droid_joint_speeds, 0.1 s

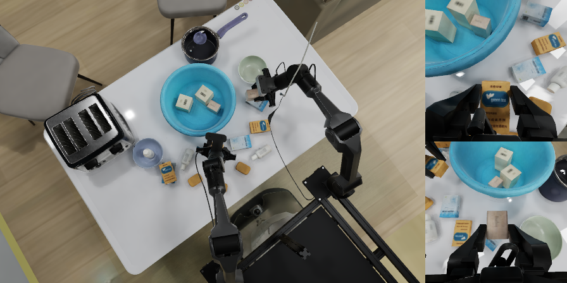R joints -6 124 -109 34 64 -77, 502 -240 127, 28 49 -83, 89 -46 2, 37. L joints -29 123 -96 -11 46 23, 423 25 90, 30 -31 -90, -76 -65 -3, 49. Camera 299 137 1258, 13 -10 -99, -61 -80 0

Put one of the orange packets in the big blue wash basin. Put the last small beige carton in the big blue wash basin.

[0.11, -0.09, -0.21, 0.07, 0.10, 0.39, 0.63, 0.00, 0.01, -0.02, 0.01, 0.02, -0.02, 0.50]
